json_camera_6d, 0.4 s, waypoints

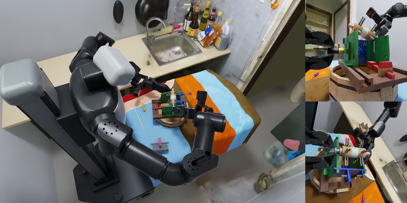R 131 42 1129, -53 -15 84, 84 8 54, 17. L 112 -71 1275, 90 35 -26, 0 58 82, 18. Camera 1146, 0 -57 -82
{"right": {"position": [0.131, 0.042, 1.129], "rotation": [0.147, -0.985, -0.086, 0.837, 0.078, 0.542], "gripper": 0.017}, "left": {"position": [0.112, -0.071, 1.275], "rotation": [-0.436, 0.736, -0.518, 0.005, 0.578, 0.816], "gripper": 0.018}}

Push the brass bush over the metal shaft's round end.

{"right": {"position": [0.128, 0.043, 1.129], "rotation": [0.151, -0.984, -0.096, 0.834, 0.075, 0.547], "gripper": 0.000}, "left": {"position": [0.112, -0.072, 1.275], "rotation": [-0.436, 0.736, -0.518, 0.005, 0.578, 0.816], "gripper": 0.000}}
